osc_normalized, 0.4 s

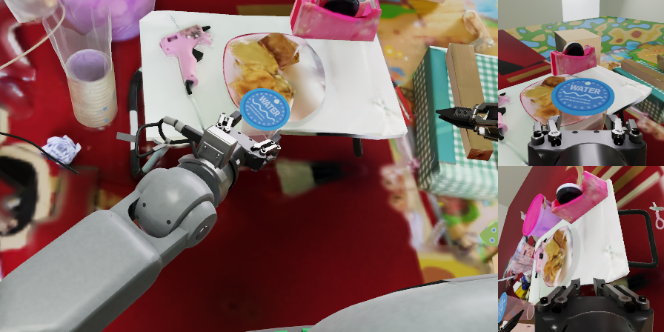R 529 -298 331, 54 65 -53, 2 -64 -77, 19. L 518 25 315, 73 -51 -45, -58 -82 -1, 62. Camera 3 205 1080, 49 -17 -86, -9 -99 15

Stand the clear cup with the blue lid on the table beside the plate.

[0.000, 0.000, 0.000, 0.000, 0.000, 0.000, 0.62, 0.134, -0.277, -0.003, -0.007, 0.007, -0.074, -0.07]
